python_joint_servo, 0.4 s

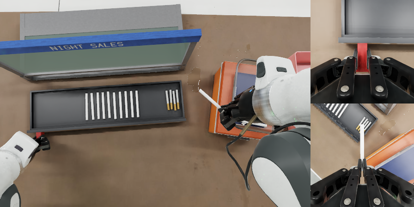R joints 5 -5 13 -110 14 112 -29, 521 -174 268, 4 23 -97, 70 -70 -14, 7. L joints 0 -14 -6 -163 2 169 -10, 449 401 44, 34 3 -94, 9 -100 0, 18. Camera 446 18 877, 15 -2 -99, 0 -100 2
right.servo_j([0.081, -0.080, 0.228, -1.925, 0.245, 1.956, -0.510])
right.gripper.move(0.007)
left.servo_j([-0.002, -0.249, -0.103, -2.836, 0.037, 2.946, -0.180])
left.gripper.move(0.018)

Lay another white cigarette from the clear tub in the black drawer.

right.servo_j([0.126, -0.005, 0.296, -1.936, 0.145, 2.092, -0.239])
right.gripper.move(0.000)
left.gripper.move(0.000)
